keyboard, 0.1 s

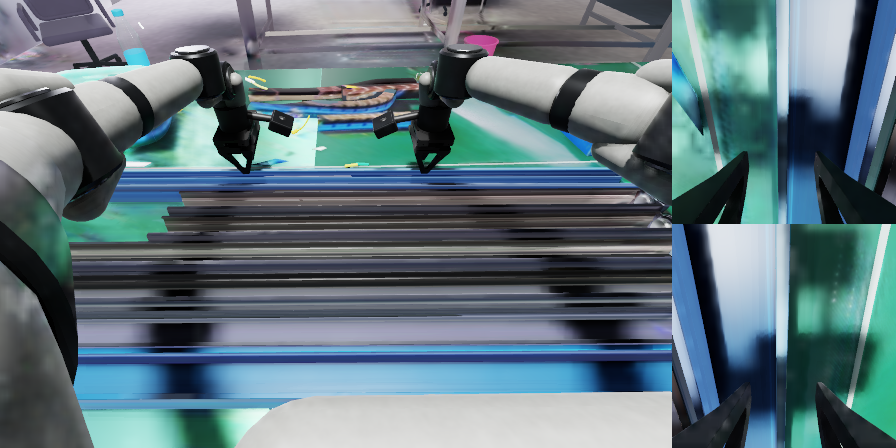R 173 402 573, 1 100 7, 1 -7 100, 41. L -194 400 579, 2 100 6, -2 6 -100, 41. Base. Camera 463, -1 71 70, 100 2 0

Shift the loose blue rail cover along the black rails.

R> a1 r16 s6 L> d2 r15 s6
